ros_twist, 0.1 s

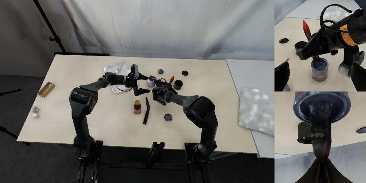R 396 -155 118, 66 -44 -61, 57 82 2, 6. L 352 -7 186, 11 -96 -27, -99 -12 1, 87. Camera -148 30 931, 52 2 -86, 4 -100 0

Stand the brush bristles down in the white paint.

right_twist: {linear: {x: -0.002, y: 0.005, z: -0.002}, angular: {x: 0.00, y: 0.00, z: 0.00}}
right_gripper: {position: 0.000}
left_twist: {linear: {x: 0.000, y: 0.000, z: 0.000}, angular: {x: 0.00, y: 0.00, z: 0.00}}
left_gripper: {position: 0.088}
